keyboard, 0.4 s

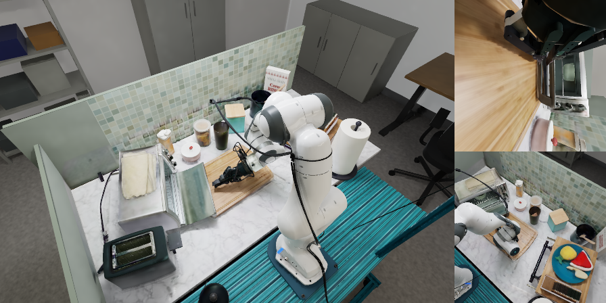R -64 1042 676, -85 47 -24, -45 -88 -14, 16. Camera 1100, 0 76 65, 100 0 0

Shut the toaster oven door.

> a28 f3 s8 x16
